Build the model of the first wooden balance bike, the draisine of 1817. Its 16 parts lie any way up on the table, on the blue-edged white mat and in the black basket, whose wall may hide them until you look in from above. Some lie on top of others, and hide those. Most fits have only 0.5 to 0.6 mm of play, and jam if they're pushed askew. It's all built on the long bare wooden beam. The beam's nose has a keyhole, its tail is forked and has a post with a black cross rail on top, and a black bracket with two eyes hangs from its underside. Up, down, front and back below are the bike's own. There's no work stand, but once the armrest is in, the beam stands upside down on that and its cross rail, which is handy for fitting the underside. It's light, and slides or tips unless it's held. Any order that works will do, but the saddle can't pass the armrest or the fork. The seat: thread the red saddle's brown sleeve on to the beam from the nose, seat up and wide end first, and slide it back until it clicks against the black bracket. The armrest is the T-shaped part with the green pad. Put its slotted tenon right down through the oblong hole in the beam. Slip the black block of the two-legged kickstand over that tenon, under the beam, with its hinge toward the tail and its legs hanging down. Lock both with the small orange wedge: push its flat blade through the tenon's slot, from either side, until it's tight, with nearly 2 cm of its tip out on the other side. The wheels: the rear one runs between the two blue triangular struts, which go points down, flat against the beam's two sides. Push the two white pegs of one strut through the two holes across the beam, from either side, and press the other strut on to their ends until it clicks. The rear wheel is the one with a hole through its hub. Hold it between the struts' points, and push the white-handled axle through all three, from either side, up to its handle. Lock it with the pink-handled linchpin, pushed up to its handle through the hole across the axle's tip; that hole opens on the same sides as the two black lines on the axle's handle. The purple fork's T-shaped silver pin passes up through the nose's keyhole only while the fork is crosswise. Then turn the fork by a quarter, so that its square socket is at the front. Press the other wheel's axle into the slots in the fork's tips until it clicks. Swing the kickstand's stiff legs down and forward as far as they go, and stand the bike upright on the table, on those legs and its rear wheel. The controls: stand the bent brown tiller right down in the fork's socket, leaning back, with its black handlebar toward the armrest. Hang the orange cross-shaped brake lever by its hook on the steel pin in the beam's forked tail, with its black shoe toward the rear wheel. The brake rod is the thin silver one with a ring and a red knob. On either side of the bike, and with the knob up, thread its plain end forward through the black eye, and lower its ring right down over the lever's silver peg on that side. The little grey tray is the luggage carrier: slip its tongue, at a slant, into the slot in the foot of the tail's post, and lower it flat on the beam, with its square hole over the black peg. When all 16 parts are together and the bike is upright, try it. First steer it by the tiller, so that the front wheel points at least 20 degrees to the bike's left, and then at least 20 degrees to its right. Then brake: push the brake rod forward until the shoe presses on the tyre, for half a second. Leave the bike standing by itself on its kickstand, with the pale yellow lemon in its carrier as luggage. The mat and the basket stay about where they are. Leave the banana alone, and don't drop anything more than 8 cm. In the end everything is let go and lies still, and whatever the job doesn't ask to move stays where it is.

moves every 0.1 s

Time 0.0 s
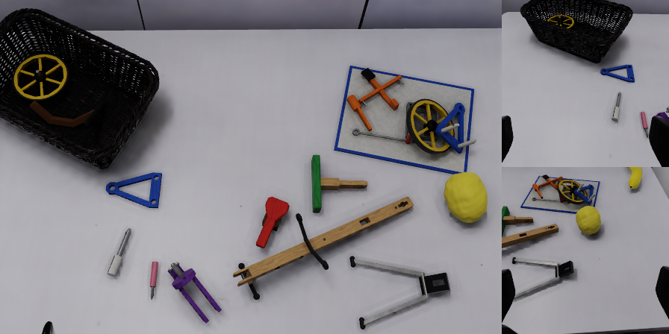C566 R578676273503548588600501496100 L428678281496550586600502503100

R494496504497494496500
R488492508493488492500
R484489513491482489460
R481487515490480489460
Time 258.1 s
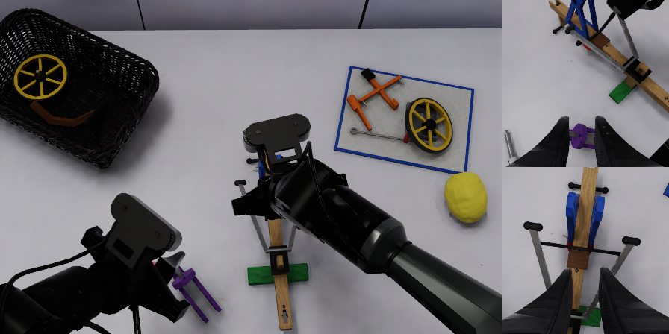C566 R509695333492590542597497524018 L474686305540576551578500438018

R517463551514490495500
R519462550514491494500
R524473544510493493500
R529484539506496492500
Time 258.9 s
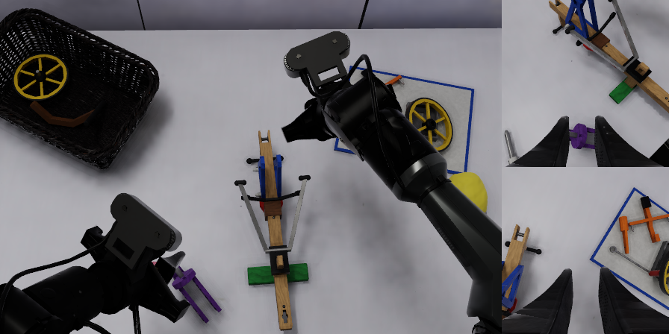C566 R526686357498587550593483533018 L474686305540576551578500438018

R533520516493502495500
R534520515492502496500
R533519514492501496500
R534520512492501497500
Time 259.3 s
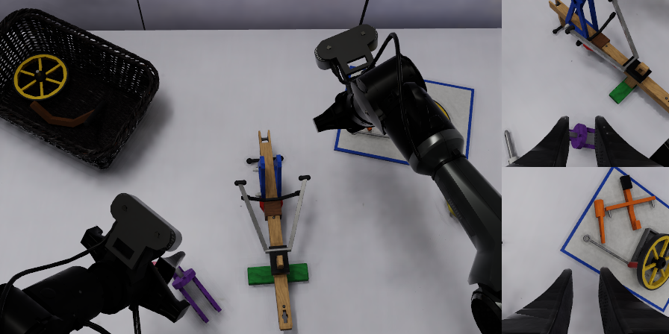C566 R538693361504591542593481532018 L474686305540576551578500438018

R534521511491501497500
R533520510492501498500
R522526513493499501500
R512532516494496505500
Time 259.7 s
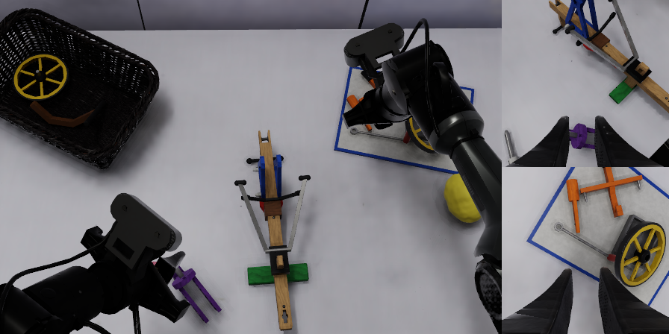C566 R549701365506594532593483533018 L474686305540576551578500438018

R504533517495495506500
R498530517498494507500
R495524517500495507500
R494519515502496507500
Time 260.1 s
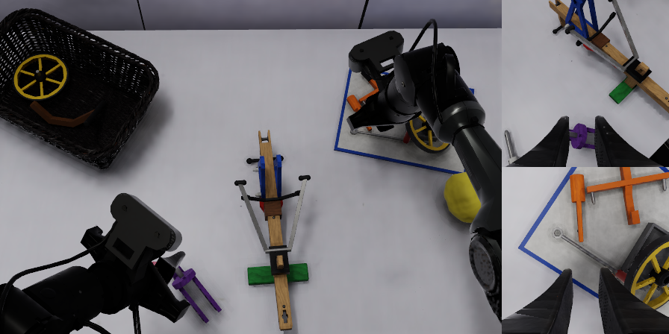C566 R550713369496596527592493539018 L474686305540576551578500438018

R494515514502497506500
R495509511502498504500
R497507510502498503500
R497506509503498503500
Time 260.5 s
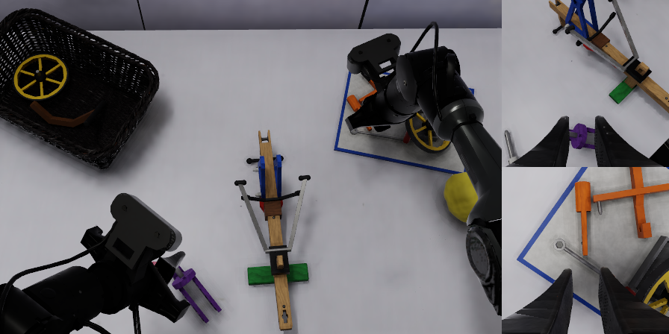C566 R549717371493596526591496541018 L474686305540576551578500438018

R498506509503499503500
R498506508503499503500
R498507507502499503500
R498507507501499503500
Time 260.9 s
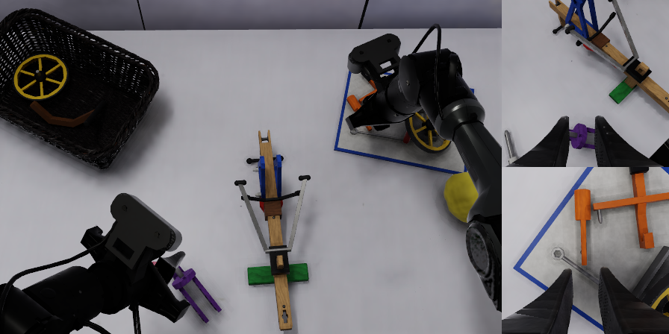C566 R549719372490596527590498542018 L474686305540576551578500438018

R498505505
R498501505
R498498504
R498497505
R498498504
R498498504
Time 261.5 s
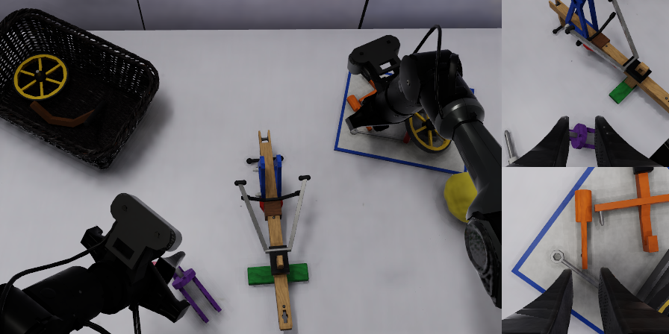C566 R549720373488596527590499543018 L474686305540576551578500438018

R499498503
R499499502
R499499502
hold
